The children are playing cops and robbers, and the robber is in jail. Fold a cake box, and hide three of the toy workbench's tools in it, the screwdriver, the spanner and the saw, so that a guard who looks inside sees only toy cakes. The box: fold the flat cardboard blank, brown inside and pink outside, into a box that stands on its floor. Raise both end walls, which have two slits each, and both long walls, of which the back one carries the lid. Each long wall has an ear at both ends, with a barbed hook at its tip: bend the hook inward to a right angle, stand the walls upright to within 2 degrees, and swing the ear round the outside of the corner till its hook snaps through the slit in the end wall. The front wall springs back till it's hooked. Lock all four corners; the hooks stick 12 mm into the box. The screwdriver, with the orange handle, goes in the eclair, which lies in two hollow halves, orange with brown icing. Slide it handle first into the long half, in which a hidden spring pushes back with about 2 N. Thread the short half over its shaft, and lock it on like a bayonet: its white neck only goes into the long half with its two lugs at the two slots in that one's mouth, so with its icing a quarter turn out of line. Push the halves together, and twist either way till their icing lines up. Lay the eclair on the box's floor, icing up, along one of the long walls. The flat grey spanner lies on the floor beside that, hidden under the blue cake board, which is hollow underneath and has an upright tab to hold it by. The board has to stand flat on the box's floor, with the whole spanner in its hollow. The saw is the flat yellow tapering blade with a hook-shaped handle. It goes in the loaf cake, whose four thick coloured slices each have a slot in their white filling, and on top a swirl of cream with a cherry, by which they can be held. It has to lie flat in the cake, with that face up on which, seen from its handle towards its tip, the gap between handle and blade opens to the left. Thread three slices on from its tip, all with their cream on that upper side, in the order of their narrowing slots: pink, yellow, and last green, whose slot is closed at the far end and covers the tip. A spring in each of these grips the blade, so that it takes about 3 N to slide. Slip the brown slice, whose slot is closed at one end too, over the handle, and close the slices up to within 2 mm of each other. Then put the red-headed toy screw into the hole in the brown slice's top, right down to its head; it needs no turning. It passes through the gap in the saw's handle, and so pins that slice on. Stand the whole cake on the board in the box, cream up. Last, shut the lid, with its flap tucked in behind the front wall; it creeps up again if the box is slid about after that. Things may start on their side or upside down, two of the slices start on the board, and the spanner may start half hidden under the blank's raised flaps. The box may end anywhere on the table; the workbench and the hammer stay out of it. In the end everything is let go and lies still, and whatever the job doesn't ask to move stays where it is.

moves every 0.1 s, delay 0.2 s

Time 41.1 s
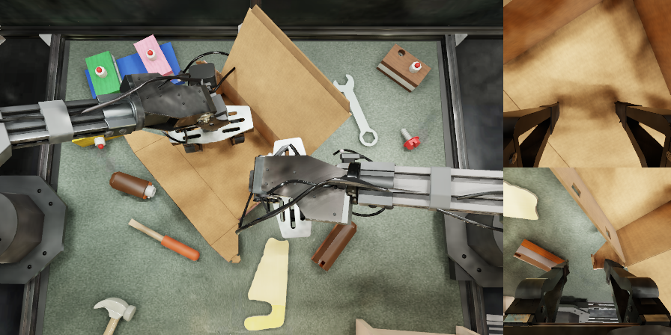C579 R528655265536593502492501600046 L487676293500600500402500481058

R495491505504478499500 L491507505
R495492505505478498500 L492507504
R495493506505478498500 L492507504
R495495506505478498500 L491508504
R496496506505478497500 L491508504
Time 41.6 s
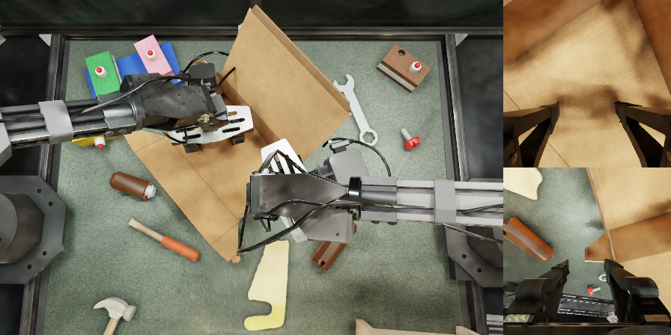C579 R528653268537591518460498592046 L487676293500600500402500481058

R498497507505478497500 L491507504
R498497506505478497500 L492507505
R498496506505477497500 L492507504
R498494506505477497500 L491508504
R498493506505478498500 L491508504
